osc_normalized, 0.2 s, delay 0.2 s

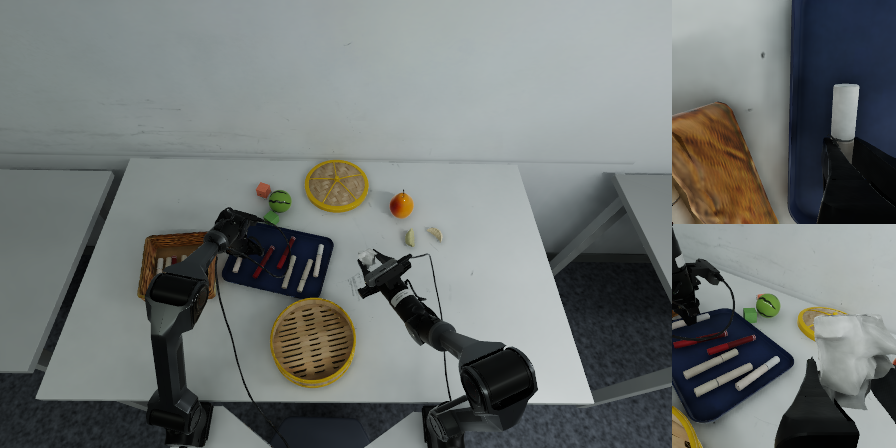R 354 -124 174, 84 49 -24, 53 -83 14, 43. L 442 240 31, 16 10 -98, -21 -97 -14, 14. Camera -103 -31 1045, 54 -1 -84, 1 -100 2

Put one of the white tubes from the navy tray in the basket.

[-0.066, 0.099, -0.018, 0.006, -0.002, 0.048, 0.24, -0.057, -0.057, 0.165, -0.087, 0.007, 0.004, 1.00]
